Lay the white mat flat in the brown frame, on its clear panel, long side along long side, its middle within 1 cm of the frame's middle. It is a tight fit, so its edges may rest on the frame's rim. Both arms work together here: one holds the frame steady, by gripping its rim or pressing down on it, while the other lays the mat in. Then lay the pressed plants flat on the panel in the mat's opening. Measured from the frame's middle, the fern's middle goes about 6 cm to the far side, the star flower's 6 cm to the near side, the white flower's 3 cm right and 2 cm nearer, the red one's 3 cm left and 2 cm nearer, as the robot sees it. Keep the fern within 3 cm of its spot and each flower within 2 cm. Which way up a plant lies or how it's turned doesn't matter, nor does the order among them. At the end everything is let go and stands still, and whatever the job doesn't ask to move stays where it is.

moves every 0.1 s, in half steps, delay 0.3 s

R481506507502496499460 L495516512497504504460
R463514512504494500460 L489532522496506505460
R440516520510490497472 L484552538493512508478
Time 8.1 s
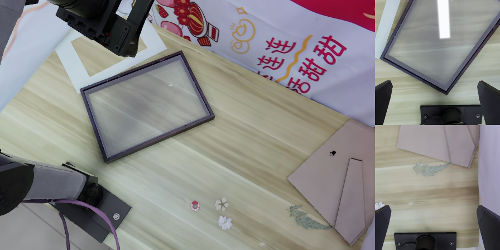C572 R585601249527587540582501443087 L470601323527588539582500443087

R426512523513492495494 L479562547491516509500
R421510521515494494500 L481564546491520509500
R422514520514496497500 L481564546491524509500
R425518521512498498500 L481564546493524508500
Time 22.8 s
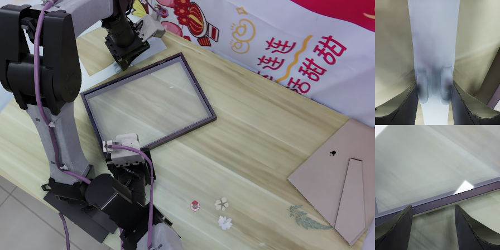C572 R469665286487545588599500514042 L455674354508600505551500414031

R497514499496494497500 L501510493
R497514499495494498500 L501510493
R497514499495494498500 L501510493
R497512499496494497500 L501510493
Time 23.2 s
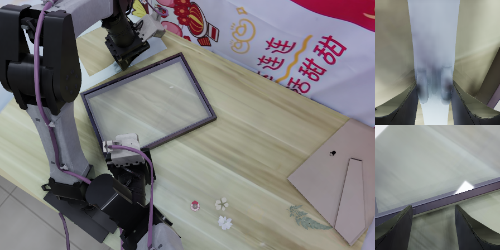C572 R469665286487545588599500514042 L455674354508600505551500414031

R496512500496494497500 L501510493
R496512500495494498500 L501510493
R496512500496494497500 L501510493
R496512500496494497500 L501490493
R496512500496494497500 L501470493
R496512500496494497500 L503442492
R496512500496494497500 L504416500
R496512500496494497500 L514390511512502496490
R496512500496494497500 L523370513518504495490
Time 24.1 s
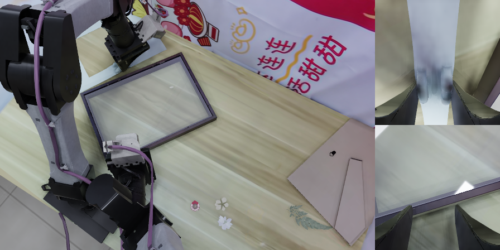C572 R469665286487545588599500514042 L454673351507600500551496414031

R496512500496494497500 L532354497520508494490
R496512500496494497500 L538344487521508493490
R496512500496494497500 L542344476521508493490
R496512500496494497500 L542348472521508493490
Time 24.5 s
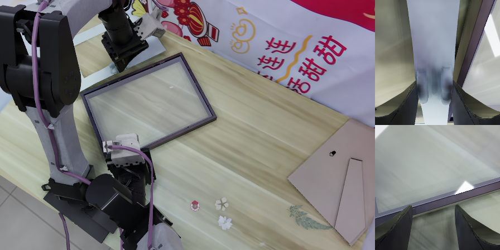C572 R469665286487545588599500514042 L456662347506600495549493413031

R497512499495494498500 L543366457519508493490
R497512499496494497500 L547382447519506493490
R496512500496494497500 L547424438517502493490
R496512500496494497500 L544460437517498493490
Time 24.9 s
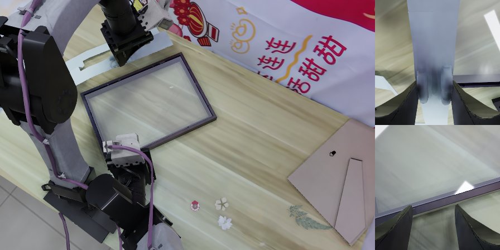C572 R469665286487545588599500514042 L462644340506600496543494410031

R496512500496494497500 L525482444511496494490
R496512500496494497500 L521500444507494496490
R496512500496494497500 L522510443507494496490
R496512500496494497500 L521502449507494496490
